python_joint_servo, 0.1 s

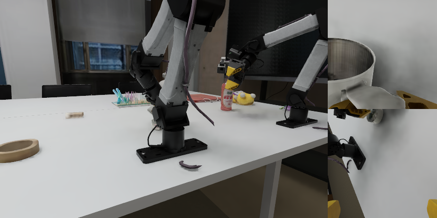R joints 24 72 53 -46 -51 6, 188 -79 181, -9 82 -56, 48 -46 -75, 78. L joints 3 66 33 -38 40 71, 221 218 78, 28 -62 -73, -95 -31 -10, 16. Camera -404 538 219, 88 -43 -21, -44 -90 0
right.servo_j([0.427, 1.261, 0.930, -0.802, -0.892, 0.098])
right.gripper.move(0.078)
left.servo_j([0.056, 1.154, 0.570, -0.667, 0.697, 1.239])
left.gripper.move(0.016)

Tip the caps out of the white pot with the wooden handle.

left.servo_j([-0.017, 1.181, 0.639, -0.683, 0.632, 1.310])
left.gripper.move(0.001)
